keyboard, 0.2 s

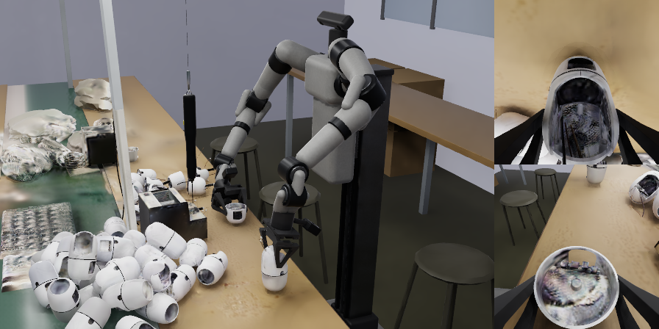R -38 812 1780, 38 34 -86, -91 -3 -41, 69. L 72 762 1371, -18 98 -7, 36 -1 -93, 67. Camera 857, 0 34 94, 100 0 0

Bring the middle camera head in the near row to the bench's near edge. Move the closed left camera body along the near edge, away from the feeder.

R> d1 f4 x11 L> f3 x11
